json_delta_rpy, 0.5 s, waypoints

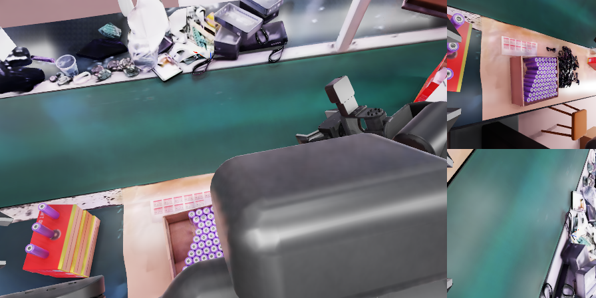R 433 -227 153, 61 36 -71, 51 -86 -1, 107. L 222 452 260, -1 -71 -70, -100 0 1, 73. Camera 16 78 852, 48 -9 -87, -18 -98 0

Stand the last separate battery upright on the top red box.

{"right": {"position": {"x": 0.1, "y": 0.1, "z": 0.0}}, "left": {"position": {"x": 1.1, "y": 9.0, "z": 16.9}, "rotation": {"roll": 0.4, "pitch": -0.1, "yaw": 0.0}, "grip": 1.00}}
